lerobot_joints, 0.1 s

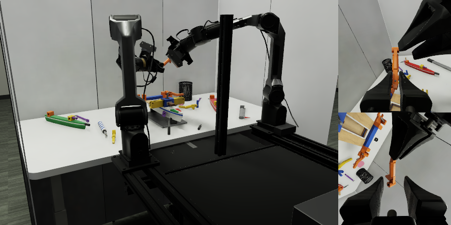R joints 60 94 -72 -71 53 -31, 348 -35 302, 89 6 -44, 33 57 75, 35. L joints -18 99 -55 62 -52 -25, 374 11 268, 43 -90 -12, -88 -39 -27, 9. Camera -816 626 453, 84 -46 -29, -49 -87 -1
{"right_j1.pos": 60.1, "right_j2.pos": 93.9, "right_j3.pos": -71.5, "right_j4.pos": -70.6, "right_j5.pos": 52.6, "right_j6.pos": -31.3, "right_grip.pos": 35, "left_j1.pos": -17.9, "left_j2.pos": 99.3, "left_j3.pos": -54.7, "left_j4.pos": 61.9, "left_j5.pos": -52.1, "left_j6.pos": -25.4, "left_grip.pos": 9}

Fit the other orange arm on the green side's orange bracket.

{"right_j1.pos": 60.3, "right_j2.pos": 94.0, "right_j3.pos": -71.8, "right_j4.pos": -71.0, "right_j5.pos": 52.9, "right_j6.pos": -30.6, "right_grip.pos": 34, "left_j1.pos": -18.0, "left_j2.pos": 98.6, "left_j3.pos": -54.3, "left_j4.pos": 61.1, "left_j5.pos": -53.7, "left_j6.pos": -25.0, "left_grip.pos": 0}
